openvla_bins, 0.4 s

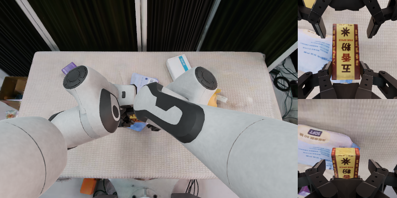R 2 58 752, -42 33 84, 1 93 -36, 85. L -68 58 753, 32 34 88, 2 93 -36, 52. Camera 845, 2 -36 -93

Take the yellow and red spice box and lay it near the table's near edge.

128 128 128 128 127 128 124 128 128 127 128 128 128 38
